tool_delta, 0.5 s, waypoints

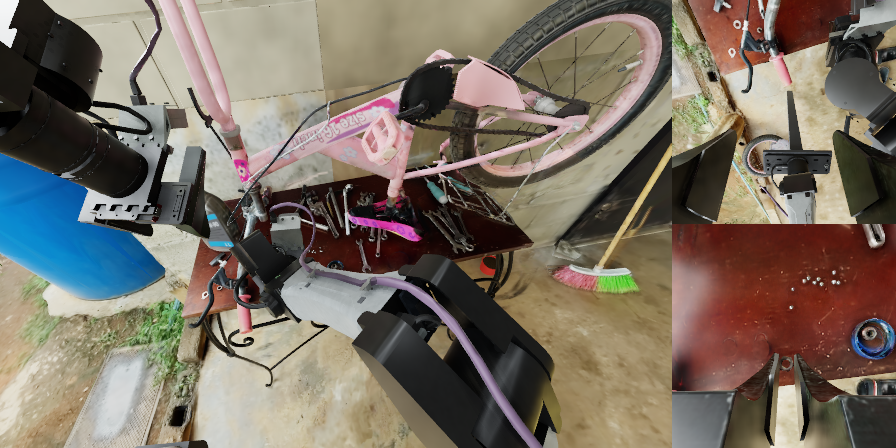R -131 503 345, -6 58 81, 100 1 6, 13. L -247 244 248, 5 89 46, 99 0 -11, 87. Camera 558, -5 72 70, 100 7 0

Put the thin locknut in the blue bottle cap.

R527584505495503503494 L500500500
